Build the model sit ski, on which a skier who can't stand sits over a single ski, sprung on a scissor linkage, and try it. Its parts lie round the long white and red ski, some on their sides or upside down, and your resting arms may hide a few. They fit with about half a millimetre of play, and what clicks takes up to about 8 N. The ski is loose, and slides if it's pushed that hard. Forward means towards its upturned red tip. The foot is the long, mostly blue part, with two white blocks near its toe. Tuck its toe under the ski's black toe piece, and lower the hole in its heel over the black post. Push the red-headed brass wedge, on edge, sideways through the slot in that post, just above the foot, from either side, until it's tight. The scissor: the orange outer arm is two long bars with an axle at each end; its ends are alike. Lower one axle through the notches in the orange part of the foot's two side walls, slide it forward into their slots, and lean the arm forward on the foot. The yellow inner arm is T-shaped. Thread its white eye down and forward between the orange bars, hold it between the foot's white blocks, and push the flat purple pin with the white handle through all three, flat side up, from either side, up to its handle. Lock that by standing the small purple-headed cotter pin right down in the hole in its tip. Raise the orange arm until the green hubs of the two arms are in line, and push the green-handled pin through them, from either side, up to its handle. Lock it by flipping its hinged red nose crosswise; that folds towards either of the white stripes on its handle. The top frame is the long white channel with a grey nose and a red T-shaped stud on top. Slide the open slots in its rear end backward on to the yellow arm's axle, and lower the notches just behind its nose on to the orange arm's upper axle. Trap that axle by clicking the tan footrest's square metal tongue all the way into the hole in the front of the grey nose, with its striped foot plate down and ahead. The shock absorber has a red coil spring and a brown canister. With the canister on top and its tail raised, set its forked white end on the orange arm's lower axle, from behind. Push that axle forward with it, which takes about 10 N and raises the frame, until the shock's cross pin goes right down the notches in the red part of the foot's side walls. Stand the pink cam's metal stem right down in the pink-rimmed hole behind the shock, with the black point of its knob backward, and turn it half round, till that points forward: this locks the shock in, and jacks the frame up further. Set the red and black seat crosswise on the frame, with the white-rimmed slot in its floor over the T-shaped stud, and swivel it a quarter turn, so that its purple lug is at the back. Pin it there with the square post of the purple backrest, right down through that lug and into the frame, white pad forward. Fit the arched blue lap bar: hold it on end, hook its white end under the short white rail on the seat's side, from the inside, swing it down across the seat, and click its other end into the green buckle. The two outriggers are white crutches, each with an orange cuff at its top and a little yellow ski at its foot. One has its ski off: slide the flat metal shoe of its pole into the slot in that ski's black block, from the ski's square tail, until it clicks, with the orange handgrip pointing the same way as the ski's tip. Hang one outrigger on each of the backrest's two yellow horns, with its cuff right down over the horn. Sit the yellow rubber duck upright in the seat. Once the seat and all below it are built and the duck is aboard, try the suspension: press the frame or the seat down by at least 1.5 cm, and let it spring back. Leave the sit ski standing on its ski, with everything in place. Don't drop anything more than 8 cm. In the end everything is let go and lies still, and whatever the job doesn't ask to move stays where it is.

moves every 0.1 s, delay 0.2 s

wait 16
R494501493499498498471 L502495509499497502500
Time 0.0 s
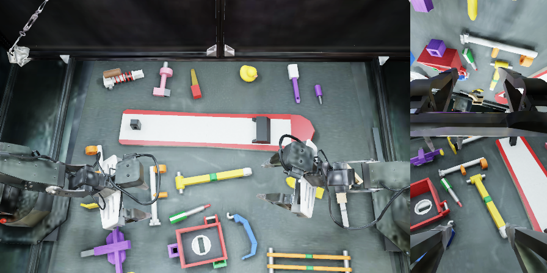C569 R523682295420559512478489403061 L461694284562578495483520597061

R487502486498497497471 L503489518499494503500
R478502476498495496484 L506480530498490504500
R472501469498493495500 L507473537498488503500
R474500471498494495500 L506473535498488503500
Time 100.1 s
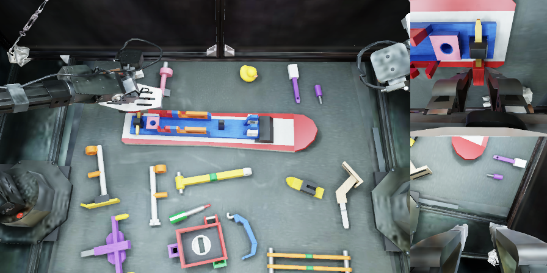C569 R584644335491598520526522406024 L449706348502596527400500506016

L499502498
L498502499
L499502498
L499502499
L499502499
L499502498
L499502498
L498502499
L498502499
L499502499
L499502498
L499502498
L500501499
L501499501500500500490
L500500500500500500514
L500500500500500500511
L501500500500500500509
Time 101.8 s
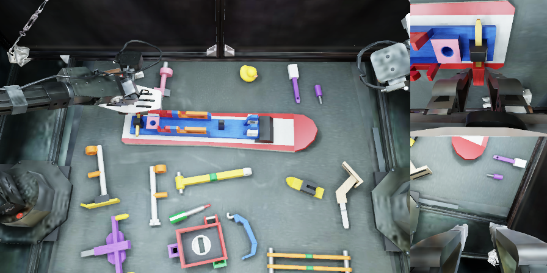C569 R584644335491598520526522406024 L449706348502596527400500506017

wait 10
L501500506
L501500512
L501500518
L499499521
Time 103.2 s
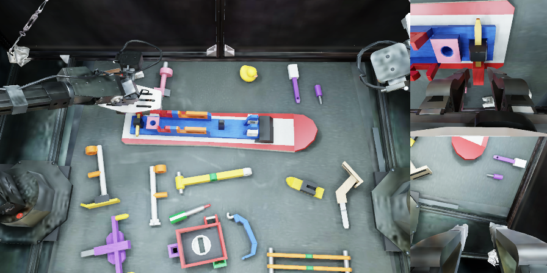C569 R584644335491598520526522406024 L450706349502596527400500507026

L499500521
L499500519
L500499514
L499499510500499499473
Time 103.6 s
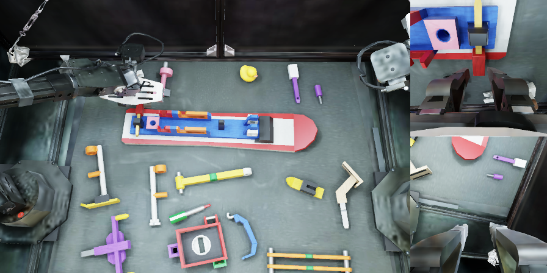C569 R584644335491598520526522406024 L450706354502596527400500507026

L500499508500499500473
L499499506500499500486
L499499503500499499488
L500499501501499499488
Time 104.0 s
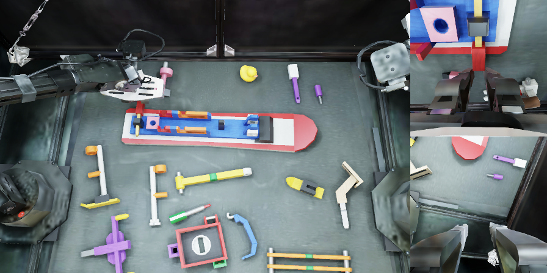C569 R584644335491598520526522406024 L450706356501596527400500506012

L499499499501499499488
L499499498
L499500496
L499499494
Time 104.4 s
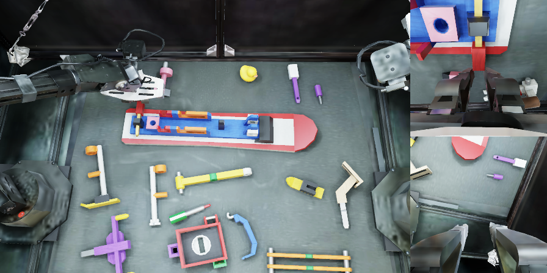C569 R584644335491598520526522406024 L450706356501596527400500506012

L499499493
L499500493
L500499494
L500499494
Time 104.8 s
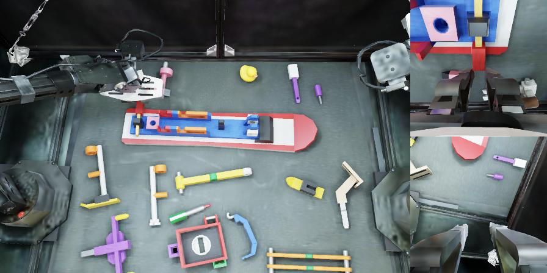C569 R584644335491598520526522406024 L450706356502596528400501505012

L500500494
L500499494
L500499493
L500499494
L500499494
L500499494
L500500493
L500499494
L501499494
L500500494
R492502499500499502523 L499499499
R485504497500496504523 L501499503
R472507493500493507513 L500497503
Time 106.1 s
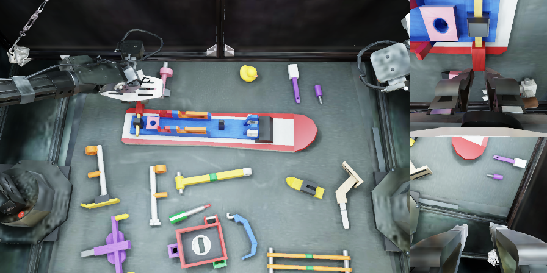C569 R584644335490598520526522406034 L450706356502596528400501505012

R463509489499491509500 L500494501
R472507491499493507500 L500494501
R472507488498494507500 L500486500
R467508485498493509500 L499477499
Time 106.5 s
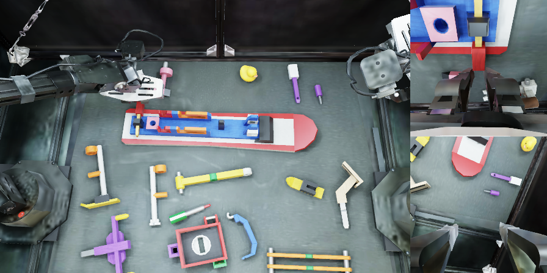C569 R574646333480596519531525408047 L450706355502596527400500505012

R460510481498491510500 L499469498
R472507486498493507500 L502469502503500498490
R474506485498494507500 L498459507503498496490
R471506481497494509500 L492458505502496496500
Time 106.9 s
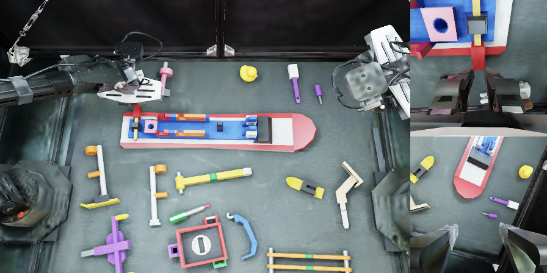C569 R563648328469594516537527411047 L448701353500597525400498505000

R465507476497492510500 L486456504500494497500
R475505482497495507500 L489468505500495497500
R500500500500500500500 L500500500500500500500
R500500500500500500500 L500500500500500500500
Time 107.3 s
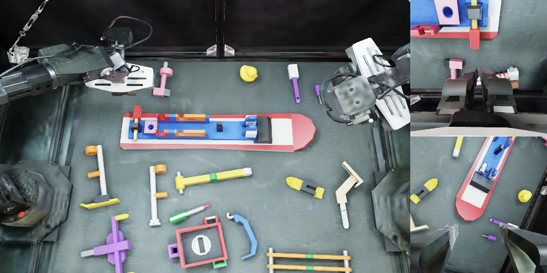C569 R554649322459591511540529413047 L445690354501597525400500501000

hold
R496500497 L498497500
R497499497 L500497501
R497499498 L500498500
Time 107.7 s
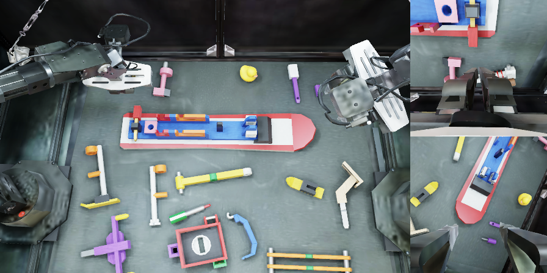C569 R554649323460591511540529413047 L445690354500597525400500501000

R497500497 L500500500
R497500497
R498500498
R498500498
R498500498
R498500498
R498499498
R498500498
R498500498
R498500498
R498500498
R498500498
R498499498
R498500498
R499500498
R498499498
R498500498
R499500499
R500500499
R500500500
hold
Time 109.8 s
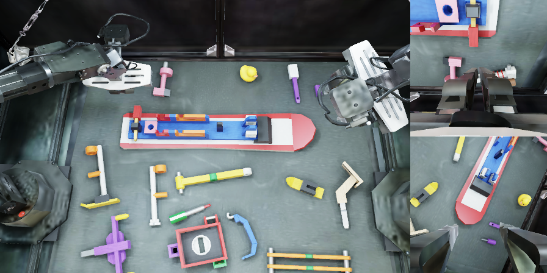C569 R554649323459591511540529413047 L445690354501597525400501501000

hold
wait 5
R491501493499499502500 L496491500500499500500
R482502487498497505500 L491482499499497499500
R473503478497495508500 L486471500499495498500
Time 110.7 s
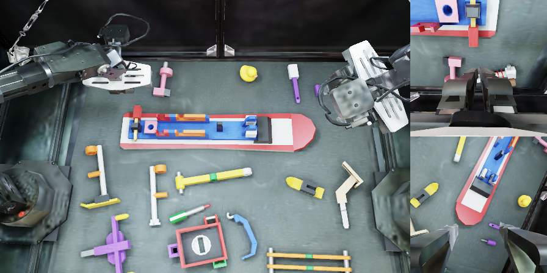C569 R554649323459590511540529413047 L445690353501597525400500500000

R469504473496493510500 L483464501499493497500
R473503475496494508500 L486465502500494496500
R474502473495495508500 L486465500500495496500
R474502470495495509500 L484463497499495496500
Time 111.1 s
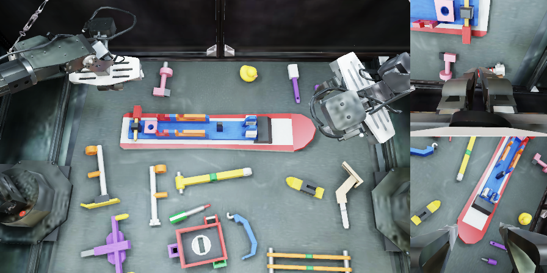C569 R545649316449586505543530415047 L439680352501597523400502493000

R472503467494495510500 L482460496499494496500
R479502476495496507500 L487470498500496497500
R481501474495496507500 L487472496499497496500
R480501470494496507500 L486469493499497496500
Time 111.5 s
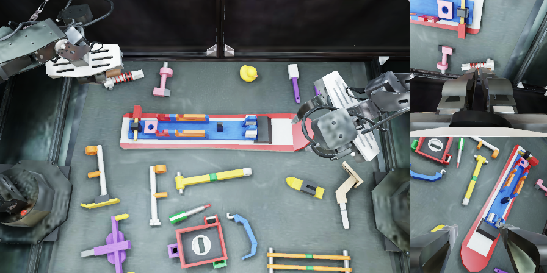C569 R536650306440580497544530415047 L433669350503598522401506487000

R477501463493495509500 L482464491499496495500
R483500472494497506500 L488473494500497496500
R485501472493498506500 L487474492499497497500
R484501467492497507500 L486472488499498497500
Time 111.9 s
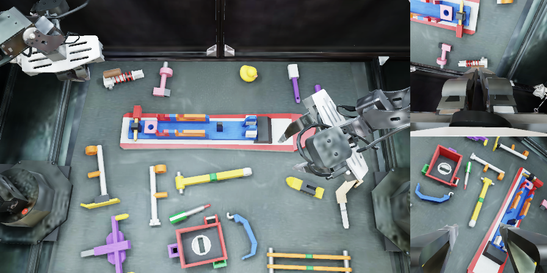C569 R530650297433574490545529416047 L428659346507598520402510483000

R482502461491496508500 L482467485499497495500
R487501470493497505500 L487475490500498496500
R489501469492498505500 L490479492500498497500
R488502464490499505500 L491482491499499498500
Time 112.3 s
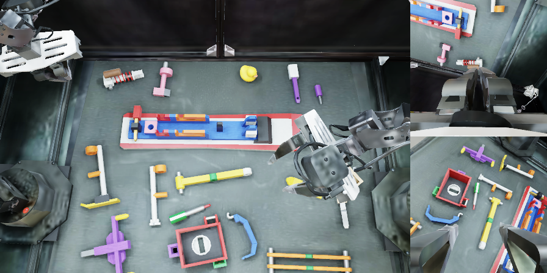C569 R525650287428567482545526415047 L422650340510598519403514479000

R487502457489498506500 L490480489499499497500
R492502468492498504500 L493486494
R494503468492499504500 L497492499
R495504464489500504500 L500497503
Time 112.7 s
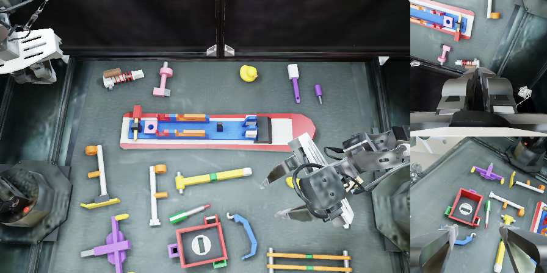C569 R521650275424559474546520413047 L418645336512598518404516478000

R495504455488500504500 L501498504
R497503467491500502500 L502498505
R501506468491501501500 L502498505
R503509465488502501500 L502498505
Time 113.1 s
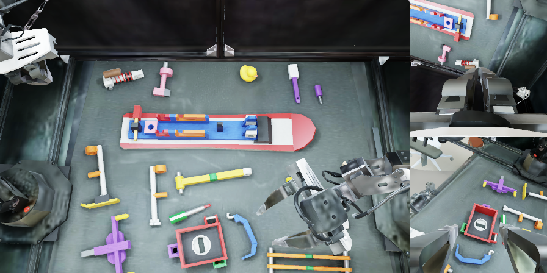C569 R519651263421552468544512411047 L418644335513598518404516478000

R505510457487502501500 L502497505
R504508468491501500500 L502497505
R509512472492502499500 L502498505
R512517472490505497500 L502499504
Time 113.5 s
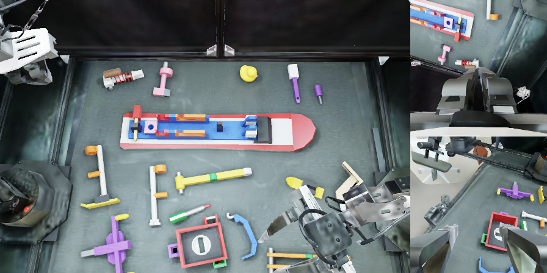C569 R520654252420547463542500409047 L418644335513598518404517478000

R517520465489505496500 L501498504
R513514473493503497500 L502499505
R516518479495504496500 L502499505
R520524483495506494500 L502499505
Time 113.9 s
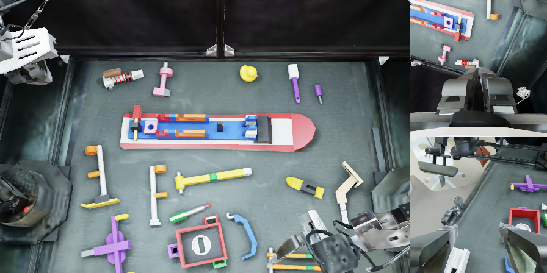C569 R525659243419545463536488407047 L418644335513598518404516478000

R526527479495506493500 L501498504
R519520485497504494500 L502499505
R521523491499505493500 L501500504
R524527496500507493500 L501499504
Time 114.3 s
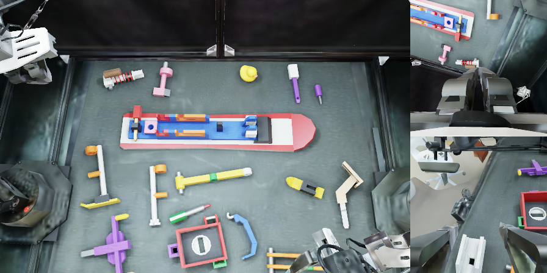C569 R532667238419548466528480406047 L418644336513598518404517478000

R530532493501506492500 L502500504
R522523494501503495500 L502500504
R522522500502504495500 L502500504
R525524505504505494500 L501499504
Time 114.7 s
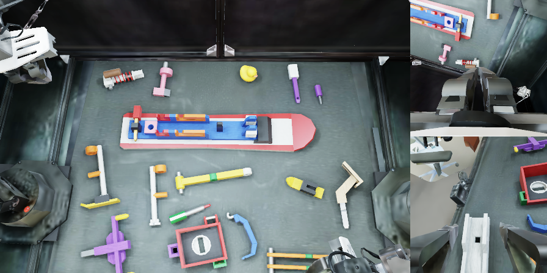C569 R540675237421554472518478404047 L418644336513598518404517478000

R531529505505506493500 L501499504
R523520502504503495500 L501500503
R522520508505503496500 L501501502
R525523514507504495500 L501500502
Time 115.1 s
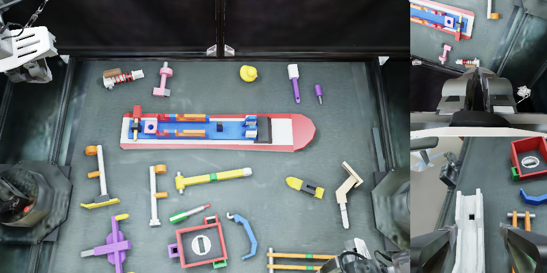C569 R548683239423561480509480402047 L418644336513598518404517478000

R529525516508505495500
R521517510506503497500
R519516514507503498500
R518517518509504498500
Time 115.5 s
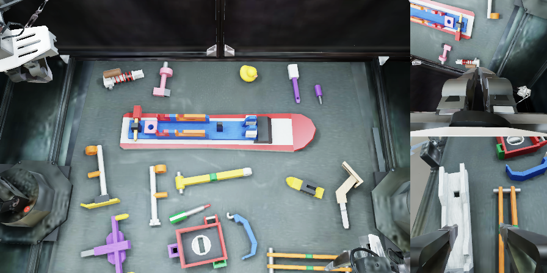C569 R556690244426567490502486401047 L418644336513598518404517478000

R519518518509503497500
R515515515508502498500
R507514512506501499500
R501514509505500500500
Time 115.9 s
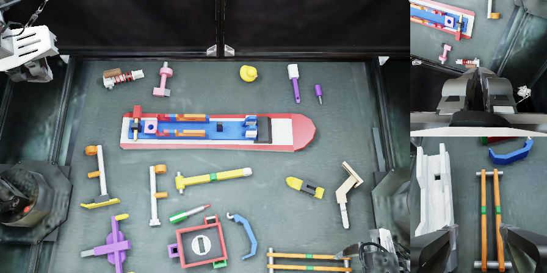C569 R562696250428570500495494400047 L419644336513598518404517478000

R497512507504500500500
R497511506504499500500
R497507504503499501500
R497507502
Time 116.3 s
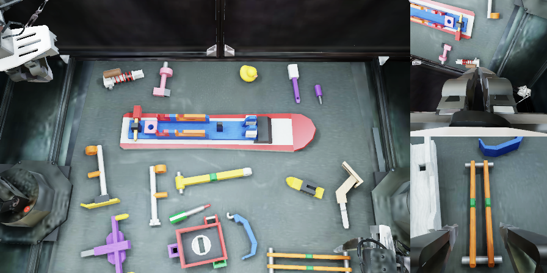C569 R562699253429570504493498400047 L419644336513598518404517478000

R496508502502498500500
R495508502
R495508502
R497505501
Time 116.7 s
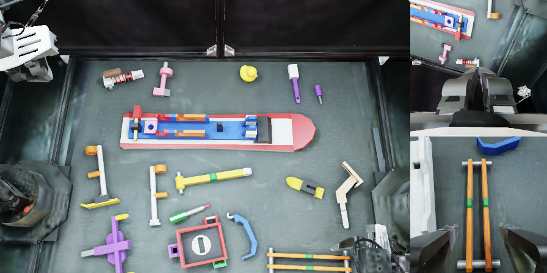C569 R561702254429570504493499400047 L419644336513598518404517478000

R499503501
R500502501
hold
hold
